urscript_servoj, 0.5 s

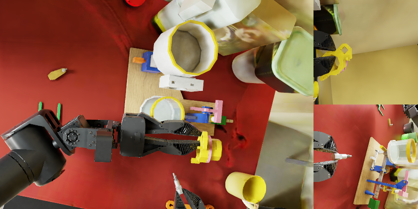R joints 38 -56 21 -145 -31 23 -20, 269 -101 58, 67 46 -58, 56 -83 -1, 16. L joints -23 42 -55 -89 44 -40 -37, 409 -9 238, 22 -93 29, -95 -27 -17, 10. Camera 366 336 868, 12 -35 -93, 28 -89 37
servoj([0.6578, -0.9748, 0.3716, -2.5226, -0.5478, 0.4048, -0.3462]) # right
rq_move(212) # right
servoj([-0.3942, 0.7366, -0.9628, -1.5499, 0.7667, -0.6917, -0.6383]) # left
rq_move(227) # left

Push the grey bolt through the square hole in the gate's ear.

servoj([0.6620, -0.9779, 0.3611, -2.5240, -0.5464, 0.4024, -0.3501]) # right
rq_move(255) # right
rq_move(255) # left
